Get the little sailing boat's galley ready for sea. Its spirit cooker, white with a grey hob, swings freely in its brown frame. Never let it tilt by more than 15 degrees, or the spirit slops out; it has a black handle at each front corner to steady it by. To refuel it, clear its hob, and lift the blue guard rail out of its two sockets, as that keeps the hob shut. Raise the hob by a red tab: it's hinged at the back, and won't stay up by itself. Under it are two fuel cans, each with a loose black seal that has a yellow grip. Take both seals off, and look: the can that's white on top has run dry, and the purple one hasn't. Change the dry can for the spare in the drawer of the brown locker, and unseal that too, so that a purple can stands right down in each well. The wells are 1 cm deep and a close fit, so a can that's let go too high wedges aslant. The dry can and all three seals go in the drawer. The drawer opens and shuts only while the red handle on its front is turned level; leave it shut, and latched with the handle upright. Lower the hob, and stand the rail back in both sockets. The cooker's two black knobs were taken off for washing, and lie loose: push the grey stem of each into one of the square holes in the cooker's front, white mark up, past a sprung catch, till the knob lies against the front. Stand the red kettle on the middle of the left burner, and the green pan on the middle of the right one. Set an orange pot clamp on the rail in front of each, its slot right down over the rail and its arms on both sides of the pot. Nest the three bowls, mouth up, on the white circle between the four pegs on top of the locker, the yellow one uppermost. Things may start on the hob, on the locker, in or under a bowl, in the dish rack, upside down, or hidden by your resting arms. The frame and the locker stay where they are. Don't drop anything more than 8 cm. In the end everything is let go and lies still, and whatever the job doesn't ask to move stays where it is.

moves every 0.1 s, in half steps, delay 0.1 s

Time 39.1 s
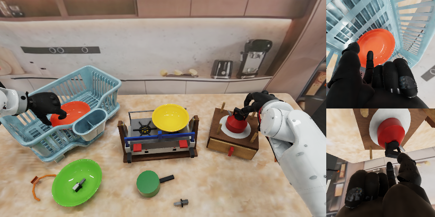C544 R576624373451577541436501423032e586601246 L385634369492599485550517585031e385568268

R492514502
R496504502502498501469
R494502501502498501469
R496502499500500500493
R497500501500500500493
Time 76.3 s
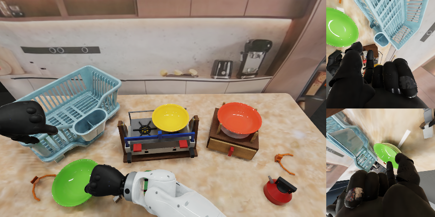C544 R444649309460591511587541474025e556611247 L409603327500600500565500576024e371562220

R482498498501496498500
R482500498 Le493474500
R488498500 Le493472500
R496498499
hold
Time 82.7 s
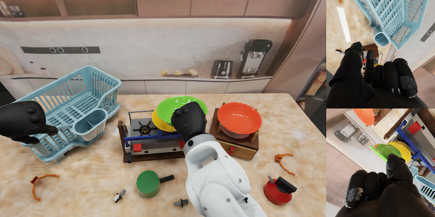C544 R518605340497588548510548413001e562613224 L409603326501600500565500576024e371559220

R567508525500524500500
R567510525502524501500
R566510524502524501500
R566512524502522501500
R565514526502522501500
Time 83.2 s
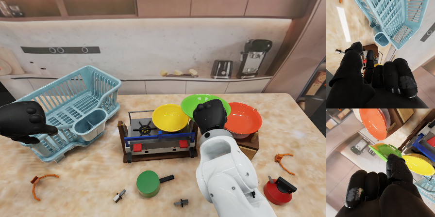C544 R535608346507587548491549413001e561613224 L409603326501600500565500576024e371559220

R565514526503522499500
R563516525501522498500
R566520524500522500500
R566518524502522501500
R566518524502522501500
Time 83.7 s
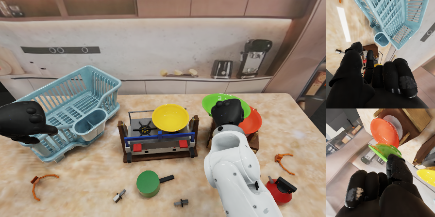C544 R552613351516587547474550417001e560613227 L409603326501600500565500576024e371559220

R566520524502522501500
R563520525502522501500
R544532517500516500500
R524538511500508500500
R513536506498504499500
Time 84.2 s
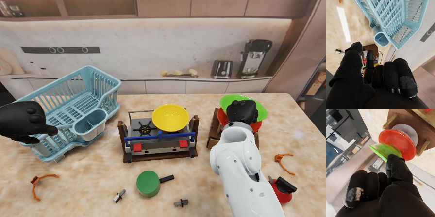C544 R565619356522587545461550423001e559613230 L409603326501600500565500576024e371559220

R507530504
R501526503
R499522502
R497520501
R497518501
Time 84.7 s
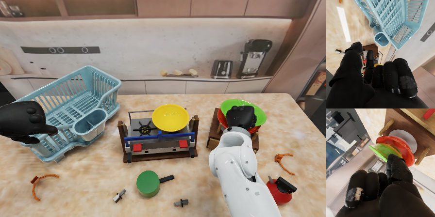C544 R567625356523587544460550423001e559613230 L409603326501600500565500576024e371559220

R496512499
R496512499
R494514501
R494518501
R494512501
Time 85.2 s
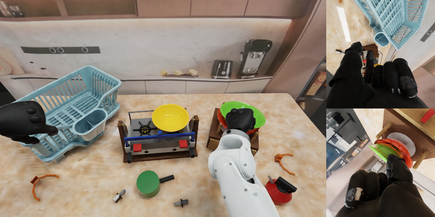C544 R567628356523587544460550423001e559613230 L409603326501600500565500576024e371559220

R496506499500500500540
R496504499500500500540
R496504499500498500526
R494504501500498500509
R496504499
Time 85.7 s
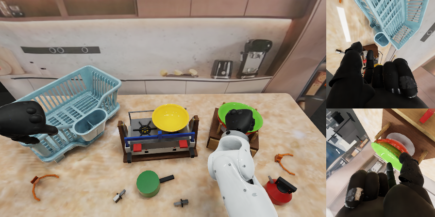C544 R566628356523586545460551424040e558613229 L409603326501600500565500576024e371559220

R497504501
hold
hold
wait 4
R494462491
R490426482
